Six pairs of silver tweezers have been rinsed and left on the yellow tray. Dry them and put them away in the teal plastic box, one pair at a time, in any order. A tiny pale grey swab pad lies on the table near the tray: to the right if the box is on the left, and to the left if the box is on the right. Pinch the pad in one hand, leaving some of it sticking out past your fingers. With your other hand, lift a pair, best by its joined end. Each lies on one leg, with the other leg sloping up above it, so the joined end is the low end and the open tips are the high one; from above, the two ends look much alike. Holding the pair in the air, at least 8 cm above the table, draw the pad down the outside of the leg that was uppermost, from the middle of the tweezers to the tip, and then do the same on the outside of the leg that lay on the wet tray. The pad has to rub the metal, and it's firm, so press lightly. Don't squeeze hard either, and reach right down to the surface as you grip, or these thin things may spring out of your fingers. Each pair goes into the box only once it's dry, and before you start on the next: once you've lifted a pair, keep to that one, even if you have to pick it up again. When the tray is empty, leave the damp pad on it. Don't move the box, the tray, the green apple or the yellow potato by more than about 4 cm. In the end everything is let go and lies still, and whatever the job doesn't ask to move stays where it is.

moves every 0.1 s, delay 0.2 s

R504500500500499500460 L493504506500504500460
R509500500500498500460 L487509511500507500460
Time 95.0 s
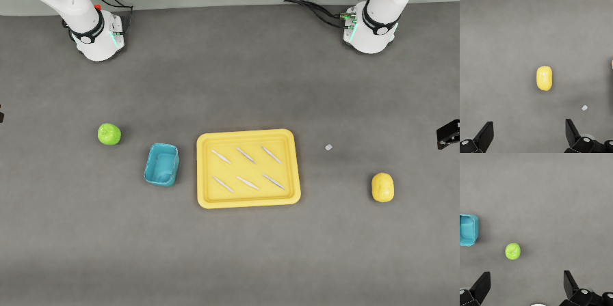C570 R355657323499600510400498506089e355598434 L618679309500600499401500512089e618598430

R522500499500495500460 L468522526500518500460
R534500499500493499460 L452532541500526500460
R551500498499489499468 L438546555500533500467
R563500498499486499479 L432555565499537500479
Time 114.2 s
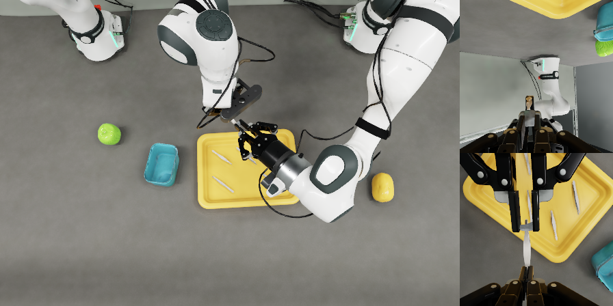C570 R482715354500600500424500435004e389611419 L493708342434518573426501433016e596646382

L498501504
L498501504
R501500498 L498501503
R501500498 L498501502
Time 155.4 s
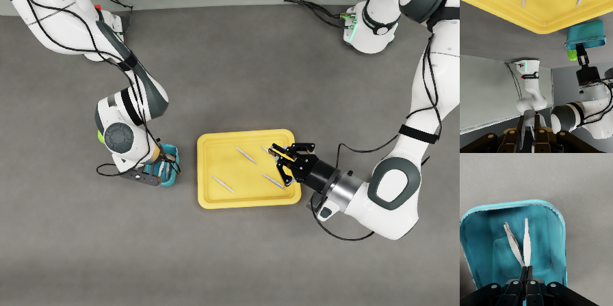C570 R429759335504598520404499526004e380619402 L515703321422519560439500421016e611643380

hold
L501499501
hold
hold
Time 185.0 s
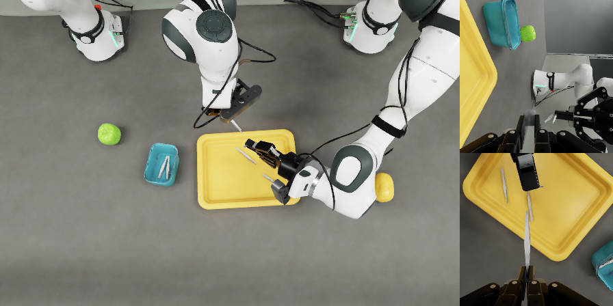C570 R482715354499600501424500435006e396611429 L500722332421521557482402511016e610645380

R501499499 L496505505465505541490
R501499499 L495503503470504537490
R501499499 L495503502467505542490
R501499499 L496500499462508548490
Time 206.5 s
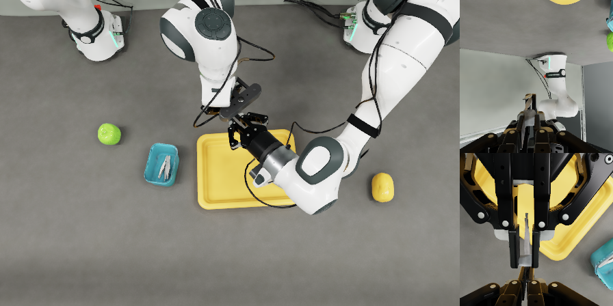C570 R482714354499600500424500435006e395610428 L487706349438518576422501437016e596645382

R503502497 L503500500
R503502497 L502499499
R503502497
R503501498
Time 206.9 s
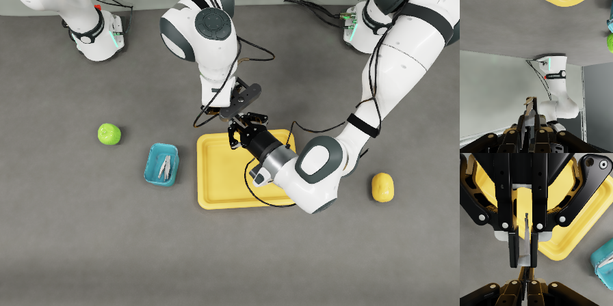C570 R482714354499600500424500435006e395610428 L487707349438519576423501437016e597645382

R503501498
R502500498
R502499499
hold
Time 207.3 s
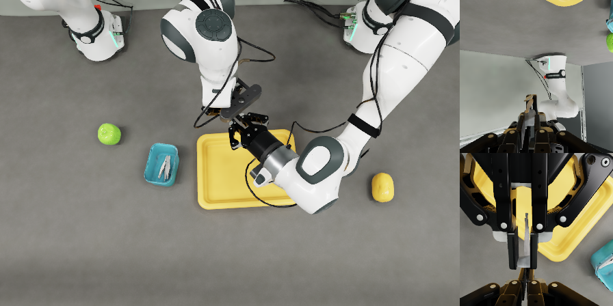C570 R482715354499600500424500435006e395611428 L487707349438518576423501437016e597645382

hold
hold
hold
hold
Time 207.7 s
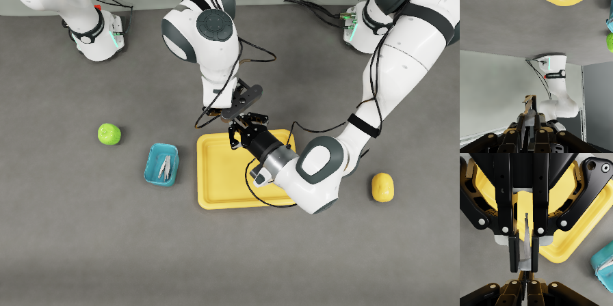C570 R483715354500600500424500435006e396611428 L487707349438518576423501437016e597645382

L500503500
L501505499
L501507499
L500509499
L500509499
L500509498
L501507496
L502506494
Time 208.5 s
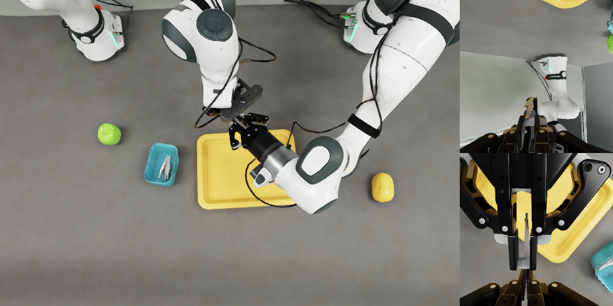C570 R483715354500600500424500435006e396611428 L488708349438519576422501437016e597646382

L505504491500499500490
L507503488500498500490
L510502484500497500490
L512501482500497500490
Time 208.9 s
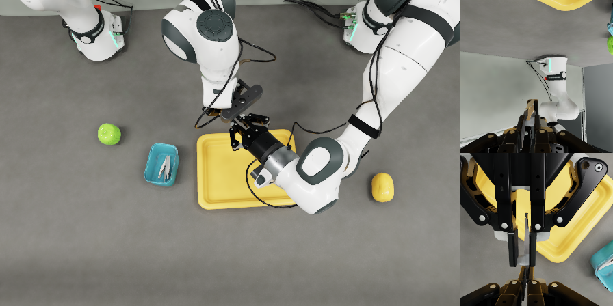C570 R482715354499600500424500435006e396611427 L488708349438519576423501437016e597646382

L513501481500496500490
L513501482500497500490
L510500485
L508500487500498500490
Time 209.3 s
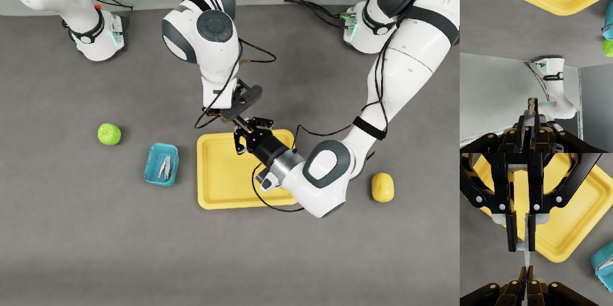C570 R482715354499600500424500435006e396611427 L491708346436519575424501435016e599646381

L505500491
L503500493
L503501494
L502501495
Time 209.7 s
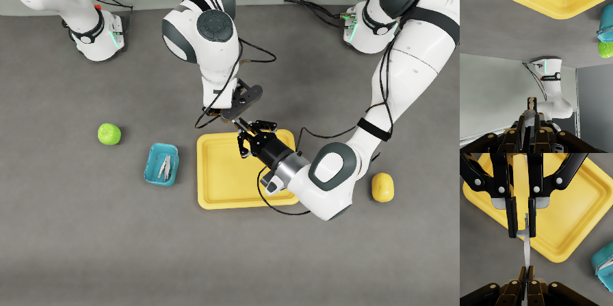C570 R483715354499600500424500435006e396611427 L493708343435519574425501434016e600646381

L502500495
L502501495
L502501495
L502501496
L500501497
hold
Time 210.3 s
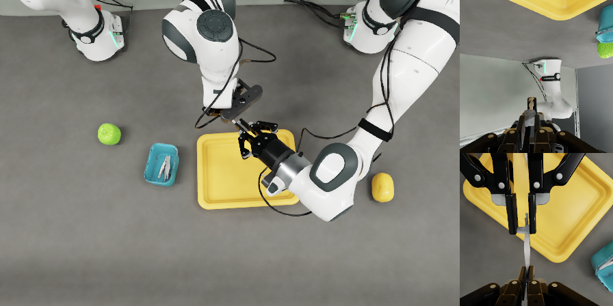C570 R483715354499600500424500435006e396611427 L494708343435520573425501433016e600646381

L497500500
L497500500
L497500500
L497500500
L497500500
L498500500
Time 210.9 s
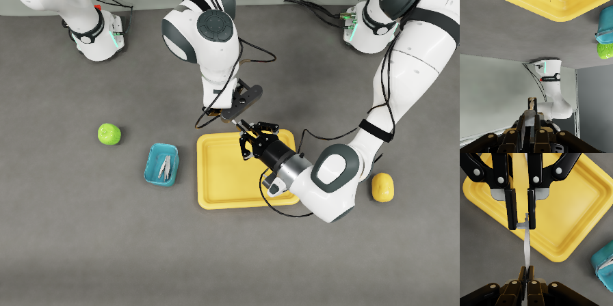C570 R482715354499600500424500435006e396611427 L494709342435520573425501434016e600646381

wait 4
L501499498
L503499496500499500490
L507498492500498500490
L510497488500497500490
L515496483499495500490
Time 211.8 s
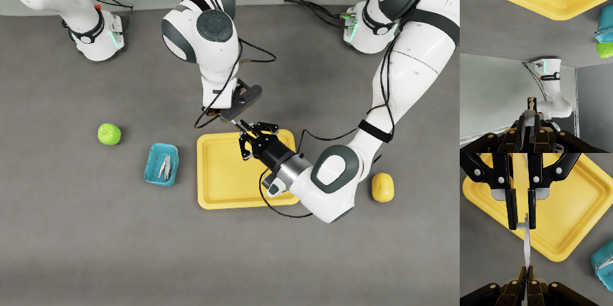C570 R482715354499600500424500435006e395611427 L494708342435519573425501433016e600647380

L520495479499495500490
R499502501 L518498483493497505490
R498503500 L513499489486500511490
R497505500 L507505496470505524490
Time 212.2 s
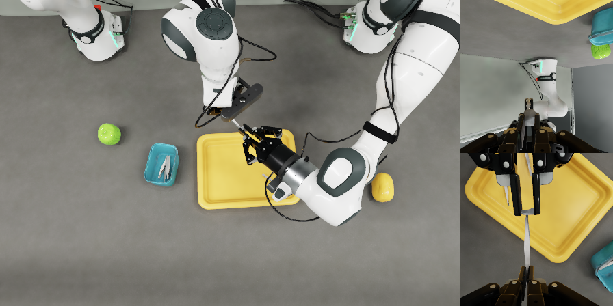C570 R483713354500600500424500435006e395611428 L497709338432519571428500431016e601647380

R497506500 L504511500457509535490
R497505500 L504515503450510540490
R497505500 L507512506459508531490
R498504500 L510512507458508532490
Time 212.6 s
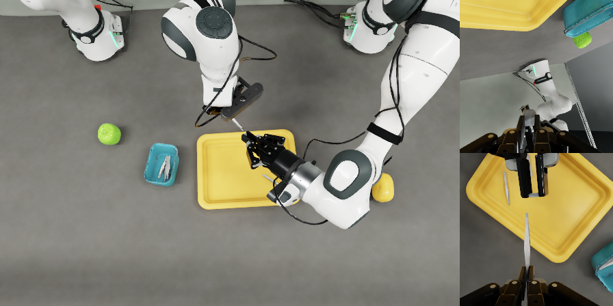C570 R483713354500600500424500435006e395611428 L497711334429521567431463438016e603647380

R499503499 L512506509468506522490
R500502498 L512507510463506527490
R500501498 L512504511471505520490
R500501498 L512507512464506527490
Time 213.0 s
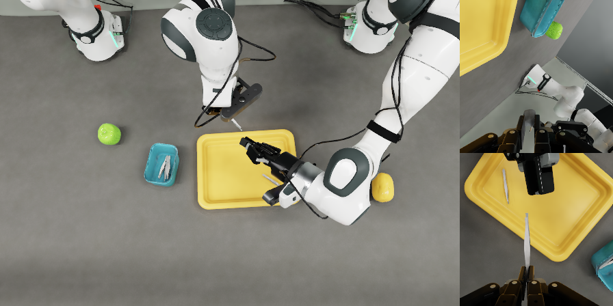C570 R482714354500600500424500435006e395611428 L496716332425522562448423464016e605646380

R500501498 L511505512471505521490
R500501498 L510507511465505528490
L509504511472504523490
L508506510466505530490
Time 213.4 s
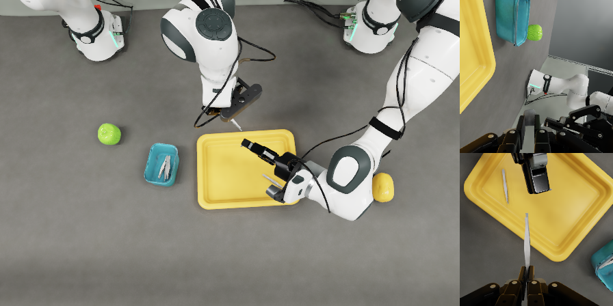C570 R482714354500600500424500435006e395611428 L497719332421521558469405492016e609645379

L506503509473504525490
L504506507466504535490
L503508506462505541490
L503506505468504536490
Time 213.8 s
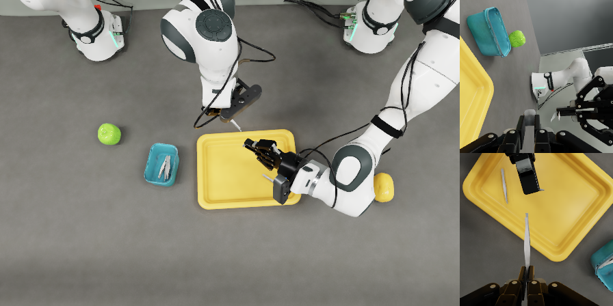C570 R482715354499600500424500435006e395611428 L499722333419517555496403524016e613647378

L503505504464506542490
L503502502459508547490
L503497501451512553490
L504495499448514555490
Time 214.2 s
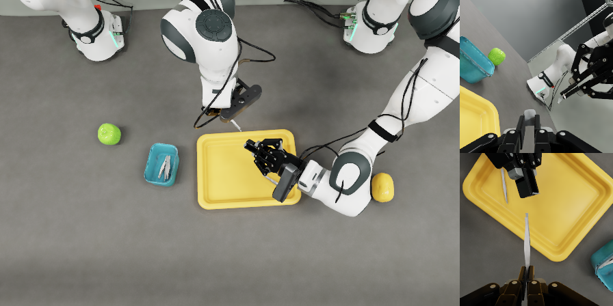C570 R482715354499600500424500435006e395611428 L499726334417505555532423555016e616655376

L503494497457512545490
L502495495466510535490
L495496501479508521490
L489494509487507512490
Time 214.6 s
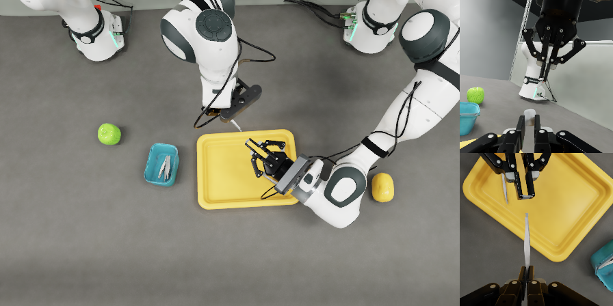C570 R482715354499600500424500435006e395611428 L500726335424493565565478573016e615671373

L481492519492508506490
L477489528494509503490
L478487530495509502490
L480485530495509502490
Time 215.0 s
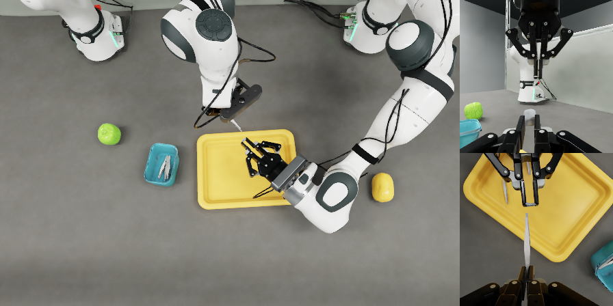C570 R482714354500600500424500435006e395611428 L496727337429491570570495571016e610678373

L486486525495508501490
L490487521495507501490
L495488515496505501490
L499490511496504500490
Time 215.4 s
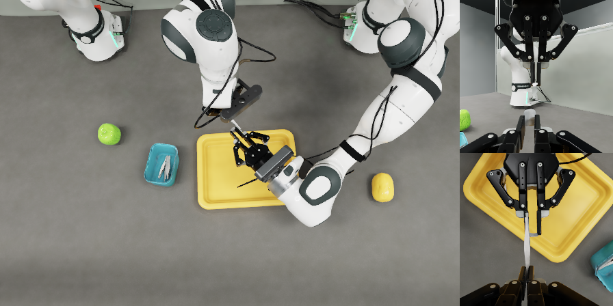C570 R482714354500600500424500435006e395611427 L488725345434490574575497566016e605678374

L502491508496504500490
L504491506496503500490
L504492506496503500490
L504492506496503500490
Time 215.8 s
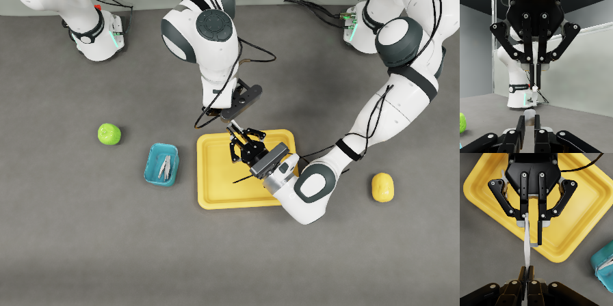C570 R482714354500600500424500435006e395611427 L486724347435490575576497565016e603678374

L504492506496503500490
L504491504496503500490
L505493503
L505496502
L504498502
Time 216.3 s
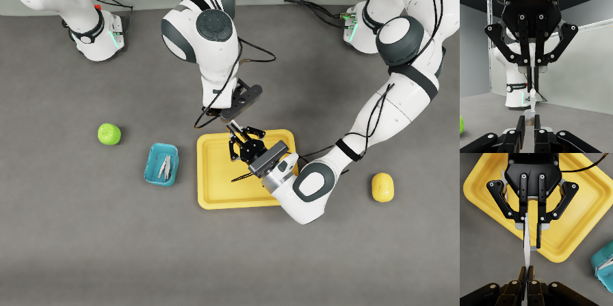C570 R482714354500600500424500435006e395611427 L486723348437492577577499564016e603677374

L503500503
L501501503
L500501503
hold
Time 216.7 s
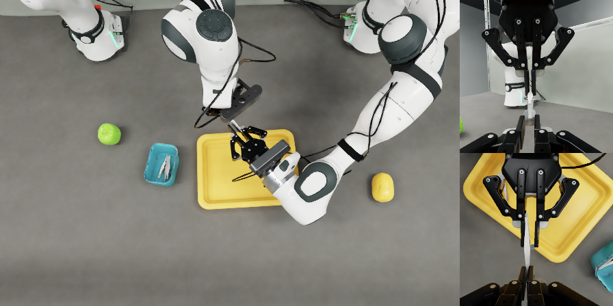C570 R482714354500600500424500435006e395611427 L487722348437493578578500563016e604676374

hold
hold
hold
hold
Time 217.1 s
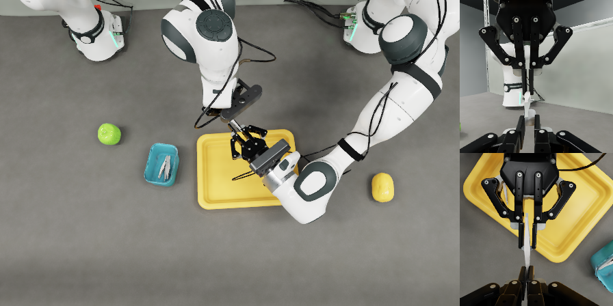C570 R482714354500600500424500435006e395611427 L487722349438493578578499563016e604676374

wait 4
L498497499
L498493499
L498491499
L498490499
L499492499
L499493499
L501495497502498499490
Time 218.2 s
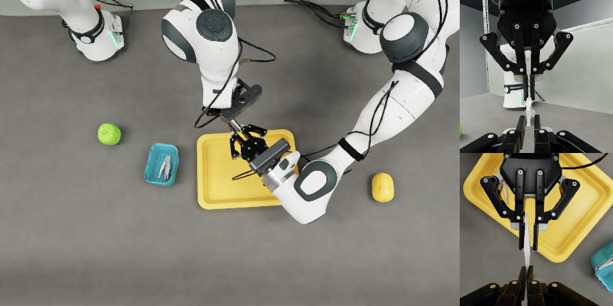C570 R482714354500600500424500435006e395611427 L487720349438493578578501562016e605675374

L503497495502498499490
L506497492502497499490
L508497488502496500490
L510496486502496500490
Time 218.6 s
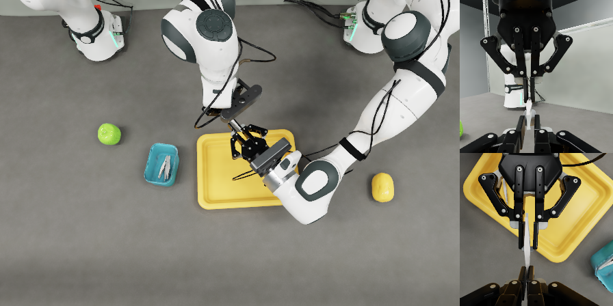C570 R482714354499600500424500435006e395611427 L488719348437494578578501563016e605674374

L511496485502496500490
L511496486502496500490
L510495487502496500490
L508495489502497500490
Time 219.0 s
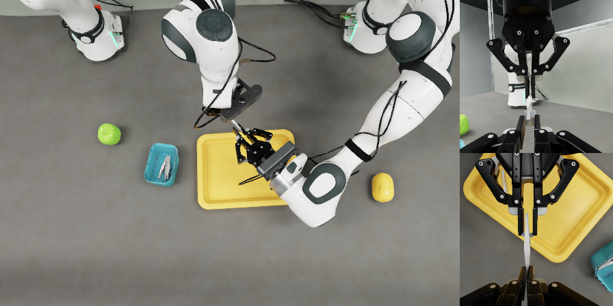C570 R482714354500600500424500435006e395611427 L491719344435494576576500565016e608673373

L505495491502497500490
L502495494
L500495497
L499495498
